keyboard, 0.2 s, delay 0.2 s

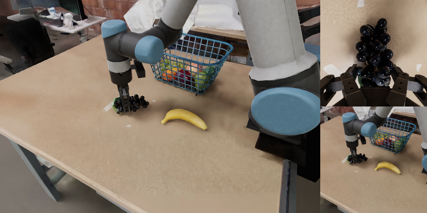R -137 482 614, 1 100 0, 25 0 -97, 60. Camera 511, 0 63 78, 100 1 0

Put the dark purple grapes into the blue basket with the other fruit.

> d5 r36 w5 e1 x40
